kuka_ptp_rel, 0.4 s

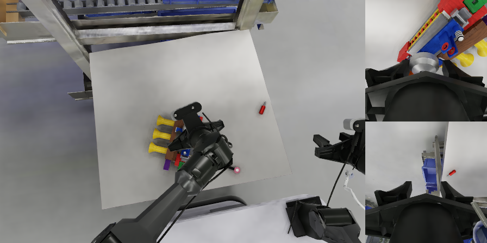R joints -11 47 -43 2 57 -3, 208 -326 151, 56 -7 -82, 11 99 -1, 57. L joints -54 108 -85 28 64 -78, 317 28 78, 45 12 -89, -24 97 0, 55. Camera 161 84 750, 27 -6 -96, -19 -98 1

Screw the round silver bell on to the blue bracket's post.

R: GRIP(55.7)
L: PTP_REL {A1 0.04, A2 1.01, A3 -0.76, A4 -1.23, A5 0.41, A6 1.56}
L: GRIP(54.4)
